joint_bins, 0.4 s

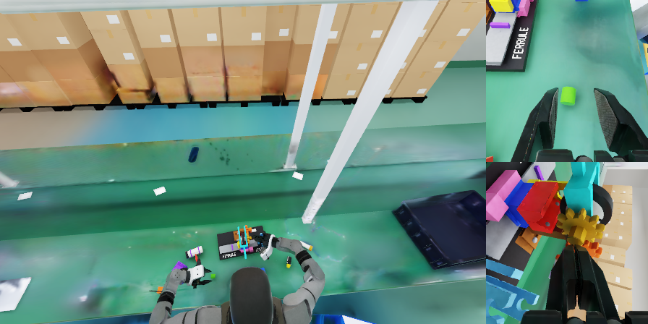R joints -45 -47 42 26 -46 -45 -3, 332 -45 114, 41 85 -34, 13 31 94, 0. L joints -6 70 -26 14 -32 -24 -66, 184 179 57, 9 -79 -61, -99 -12 2, 35. Camera -47 25 1129, 66 -4 -75, -7 -100 -1

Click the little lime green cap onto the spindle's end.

128 128 128 128 128 128 128 0 116 123 124 145 143 118 118 110
